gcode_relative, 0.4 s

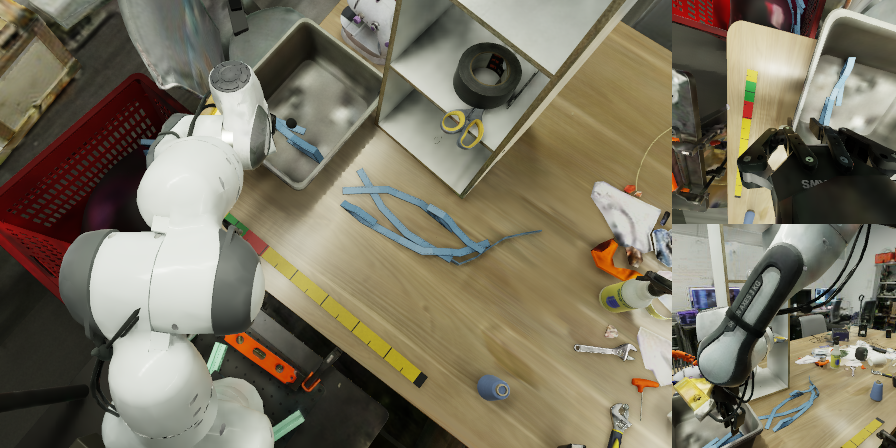R 465 315 189, -2 -3 -100, 97 24 -2, 32. Camera 224 -94 1320, 19 15 -97, 64 -77 1

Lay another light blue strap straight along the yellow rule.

G91 G1 X33.6 Y-102.1 Z-29.9 A0.0 B-0.1 C-4.7 S31.9
